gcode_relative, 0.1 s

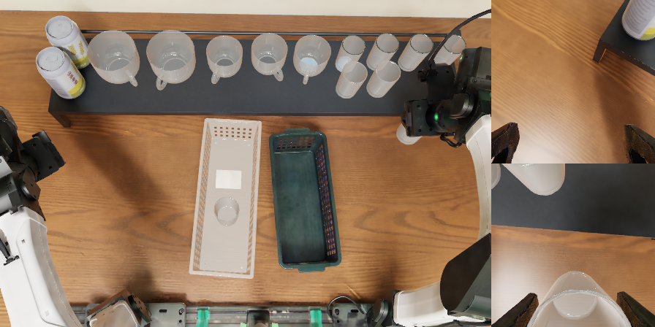R 391 -314 178, 38 3 -93, 11 -99 1, 52. L 290 427 220, 54 33 -77, 52 -85 0, 70. Camera 45 52 928, 31 -2 -95, 0 -100 3

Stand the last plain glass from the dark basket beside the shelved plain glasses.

T1 G91 G1 X19.4 Y-5.9 Z-2.4 A0.2 B0.0 C0.3 S39.9
T2 G91 G1 X0.0 Y0.0 Z0.0 A0.0 B0.0 C0.0 S71.3
